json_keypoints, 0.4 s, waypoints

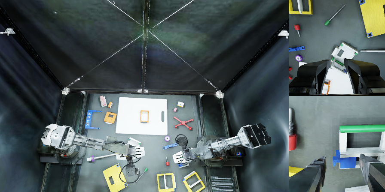R -62 -243 63, -3 12 -99, 23 -96 -12, 34. L -45 47 177, 2 -14 -99, -14 98 -14, 29. Camera -177 10 1254, 42 -2 -91, 2 -100 3
{"right": {"points": [-58.4, -257.5, 182.2, -68.1, -217.4, 66.3, -55.5, -269.5, 59.8]}, "left": {"points": [-46.8, 63.2, 296.3, -48.3, 70.3, 174.1, -41.6, 22.7, 180.9]}}

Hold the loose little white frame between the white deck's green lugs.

{"right": {"points": [-54.9, -260.5, 176.5, -62.9, -222.8, 59.8, -52.0, -274.5, 54.4]}, "left": {"points": [-23.1, 100.0, 325.1, -31.3, 103.1, 202.9, -12.3, 58.3, 210.4]}}
